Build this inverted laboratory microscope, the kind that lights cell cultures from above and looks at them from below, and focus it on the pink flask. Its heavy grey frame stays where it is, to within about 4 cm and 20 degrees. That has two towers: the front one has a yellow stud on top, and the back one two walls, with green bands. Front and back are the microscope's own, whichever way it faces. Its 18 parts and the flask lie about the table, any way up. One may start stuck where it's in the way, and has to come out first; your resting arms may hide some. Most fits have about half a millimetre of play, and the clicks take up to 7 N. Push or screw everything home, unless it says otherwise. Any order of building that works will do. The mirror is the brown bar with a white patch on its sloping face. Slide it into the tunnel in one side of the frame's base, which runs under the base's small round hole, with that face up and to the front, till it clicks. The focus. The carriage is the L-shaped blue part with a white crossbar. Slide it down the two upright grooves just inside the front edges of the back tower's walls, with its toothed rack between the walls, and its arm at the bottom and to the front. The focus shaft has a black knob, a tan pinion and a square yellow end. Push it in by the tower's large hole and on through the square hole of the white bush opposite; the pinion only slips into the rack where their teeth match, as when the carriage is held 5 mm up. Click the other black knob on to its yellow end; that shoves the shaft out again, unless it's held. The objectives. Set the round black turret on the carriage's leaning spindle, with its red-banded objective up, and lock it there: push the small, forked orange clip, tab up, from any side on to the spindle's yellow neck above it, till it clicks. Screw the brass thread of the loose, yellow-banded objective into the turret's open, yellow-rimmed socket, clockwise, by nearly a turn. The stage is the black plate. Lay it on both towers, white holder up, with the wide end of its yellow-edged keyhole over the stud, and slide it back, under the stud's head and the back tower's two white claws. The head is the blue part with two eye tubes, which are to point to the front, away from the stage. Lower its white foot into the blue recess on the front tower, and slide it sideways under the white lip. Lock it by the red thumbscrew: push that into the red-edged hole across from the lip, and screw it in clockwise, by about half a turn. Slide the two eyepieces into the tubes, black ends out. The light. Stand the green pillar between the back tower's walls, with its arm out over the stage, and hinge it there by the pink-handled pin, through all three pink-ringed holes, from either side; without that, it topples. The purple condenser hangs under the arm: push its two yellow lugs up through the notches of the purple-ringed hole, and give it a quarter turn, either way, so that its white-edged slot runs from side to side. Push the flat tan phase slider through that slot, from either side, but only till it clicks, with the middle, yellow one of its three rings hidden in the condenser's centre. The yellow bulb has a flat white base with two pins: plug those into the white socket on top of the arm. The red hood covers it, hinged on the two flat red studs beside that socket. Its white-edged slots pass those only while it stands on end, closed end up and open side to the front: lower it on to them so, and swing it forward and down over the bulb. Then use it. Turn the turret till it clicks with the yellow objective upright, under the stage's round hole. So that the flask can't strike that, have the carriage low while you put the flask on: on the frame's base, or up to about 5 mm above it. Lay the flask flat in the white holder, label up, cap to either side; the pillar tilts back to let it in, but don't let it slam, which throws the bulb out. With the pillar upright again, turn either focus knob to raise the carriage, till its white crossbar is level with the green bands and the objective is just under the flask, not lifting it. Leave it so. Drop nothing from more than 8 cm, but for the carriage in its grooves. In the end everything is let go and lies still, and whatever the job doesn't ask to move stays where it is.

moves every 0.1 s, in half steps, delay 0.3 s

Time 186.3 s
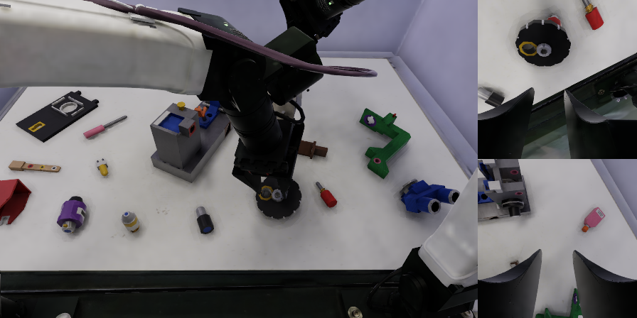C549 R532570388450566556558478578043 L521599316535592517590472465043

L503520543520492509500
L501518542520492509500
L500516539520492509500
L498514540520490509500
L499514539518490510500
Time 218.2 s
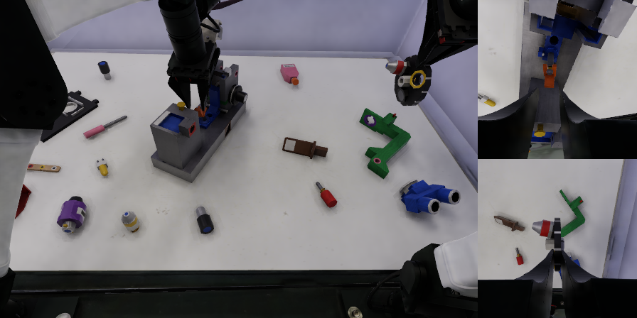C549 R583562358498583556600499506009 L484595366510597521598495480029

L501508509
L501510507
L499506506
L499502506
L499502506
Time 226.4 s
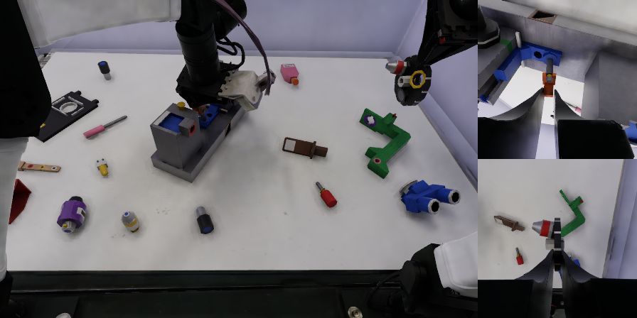C549 R582562358498583556600499506009 L483597368509597523468524408013

L478500510
L473498512
L473498512
L476498509
L483496508
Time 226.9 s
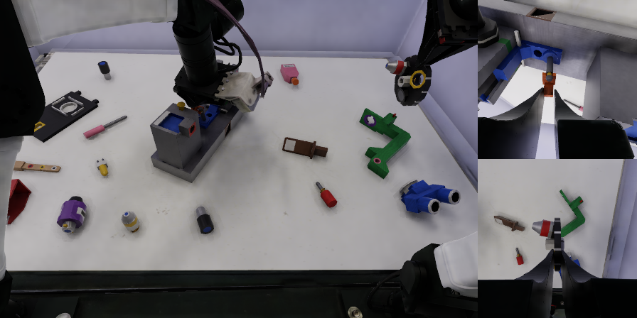C549 R582562358498583556600499506009 L482597369509597523466525410013

L486492507502504494490
L488490508502504494490
L491488507503504493490
L494488504503504493490
L499488502503504493490
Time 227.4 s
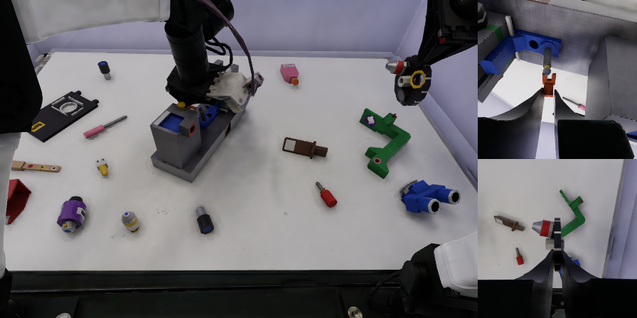C549 R582562358498583556600499506009 L477599370507597522466523409013

L502488501503504493490
L502486501505504493490
L502486501505504493490
L502486501503504493490
L505484504503502493490
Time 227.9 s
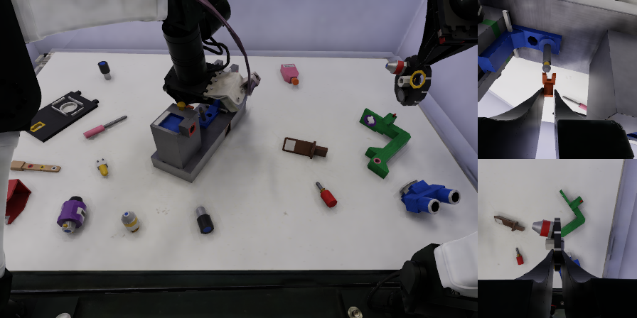C549 R582562358498583556600499506009 L476599371507597522466523409013

L504490506502502494490
L503498503
L502504501
L501504498
L501504498
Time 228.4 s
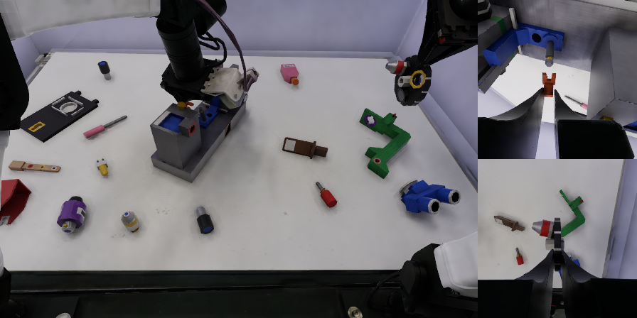C549 R582562358498583556600499506009 L476597371510597524465526410013

L499504497
L499504497
L499504497
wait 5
R476500520507502509492 L500480500
R452498540511502520492 L500460500
R431498555515504530492 L497436497
R414496568519502537492 L496418498
R414498572518504538492 L493420495
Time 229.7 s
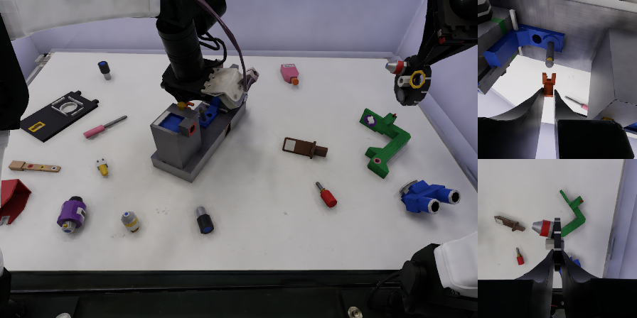C549 R581562359497582556600501505009 L476597371510597523465525410013

R413498571518504540492 L475428478
R411494570517504542492 L458436467494498504490
R410492568517502542492 L447444457493498506490
R405490564517502542492 L438444452
R401488562516500544492 L434448445
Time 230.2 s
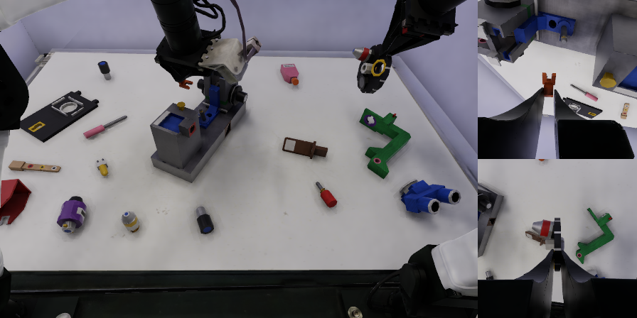C549 R568562368483576562598518504009 L476583371512596526465529411013

R404488557514500543492 L433464443
R402484556513498545492 L442484449
R401484553513496547492 L451500457
R405484548511494544492 L462512466
R401482542511492546492 L473512477
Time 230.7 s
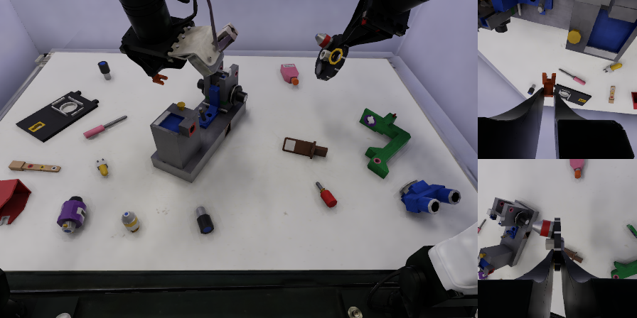C549 R551562376467567567592540505009 L466574362510596525466527410013

R398482539510492548492 L481506488
R405480533510492543492 L488504493
R402480530510490543492 L494500499
R403480528509488545492 L498500504
R404482522509486545492 L501500507
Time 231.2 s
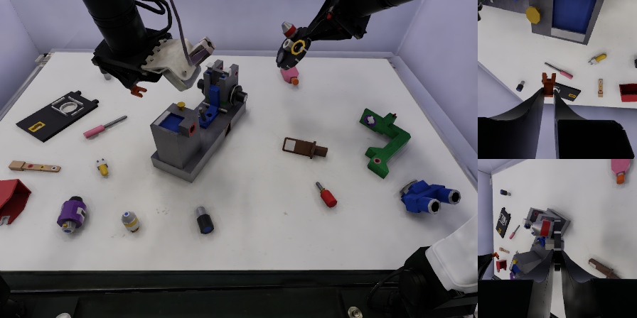C549 R533562382449554567578562509009 L458576354509597523466525409013

R405486518506484546492 L501500507
R408488512507482544492 L500500504
R409486509507482544492 L500500504
R414490502509480545492 L500500504
R418492497509480545492
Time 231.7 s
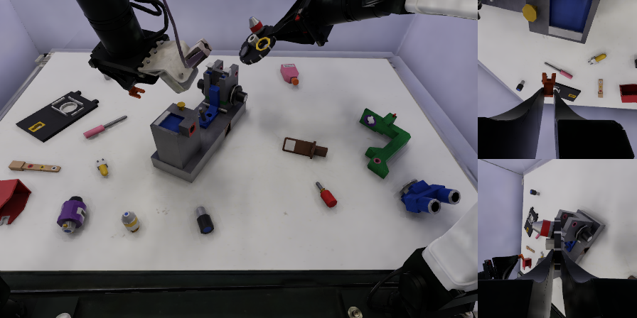C549 R517564384434542563561578512009 L458576354509597524465526410013

R425498492510478543492
R430500485510476542492
R433502473512474542492
R437502464512472542492
R443504456511472540492
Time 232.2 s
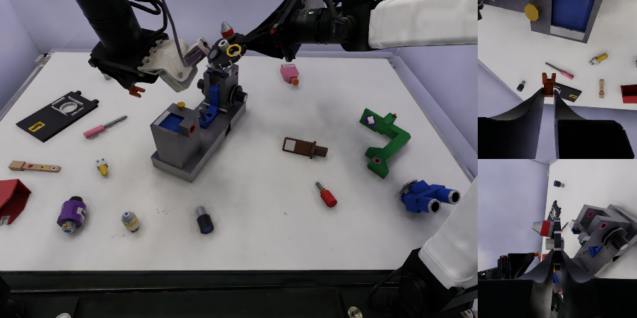C549 R505568383422528556543589514009 L458576354510597524465526410013

R448506449512472538492
R462510457513478530492
R473516467514482523492
R484518482514490517492
R491520492514494513492
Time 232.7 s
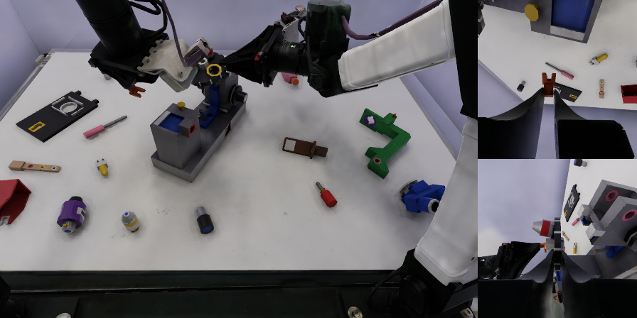C549 R495577375410511543520597516009 L458576354510597524465526410013

R493520495514496508492
R493516497513496506492
R493516495511498505492
R493518495511498505492
R492522492509498504492
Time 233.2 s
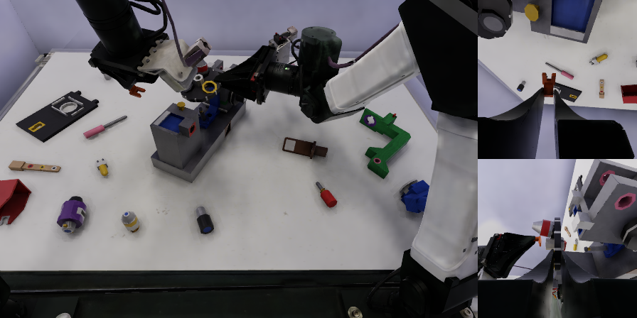C549 R493584373409506540514597519009 L458576354510597524465526410013

R491522492507498503492
R492514492507498503492
R493508491509498504492
R492508492509500504492
R493510491507500503492
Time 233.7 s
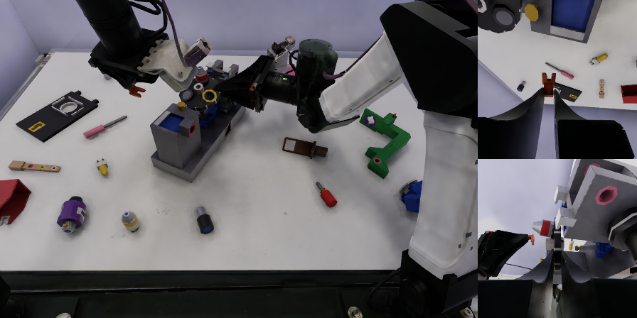C549 R493588372408505540514597520009 L458576354510597524465526410013

R491512490506500502492
R491512492506500502492
R493506495507500503492
R494502499507502503492
R496500500506502502492
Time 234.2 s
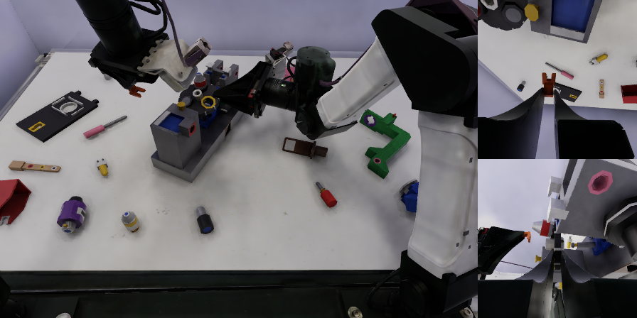C549 R492591370408504539513597521009 L458576354510597524465526410013

R496498500506502502492
R496498500506502502492
R497498501506502502492
hold
hold
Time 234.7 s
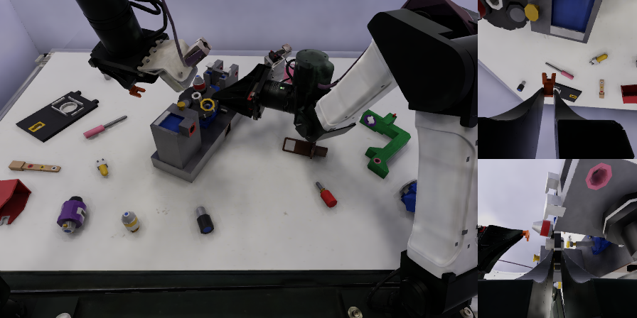C549 R492591370408504538513597522009 L458576354510597524465526410013

hold
hold
hold
hold
hold
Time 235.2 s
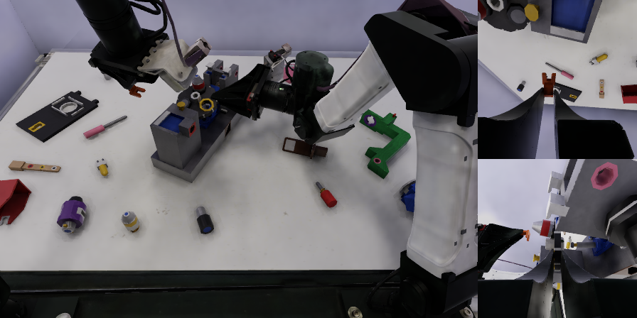C549 R491591370408502539512596524009 L458576354510597524465526410013

R502504501
R506506502498498499492
R506510502
R507510503499494497492
R506508502499494497492
R504504502501492498492
R504500502501494498492
